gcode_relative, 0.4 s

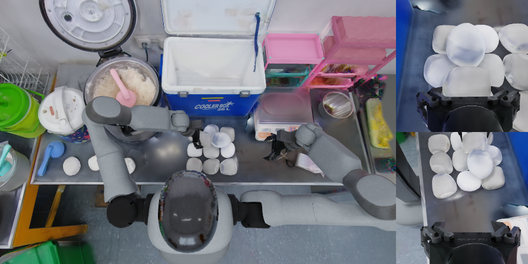R 294 -357 184, 7 33 -94, 98 -18 1, 93. L 384 -57 57, 1 -42 -91, -100 -1 0, 98. Camera -12 -14 1308, 33 -1 -94, 1 -100 1

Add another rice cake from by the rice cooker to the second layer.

T1 G91 G1 X0.0 Y0.0 Z0.0 A0.0 B0.0 C0.0 S92.1
T2 G91 G1 X-24.1 Y39.7 Z44.7 A0.6 B0.3 C4.1 S101.8
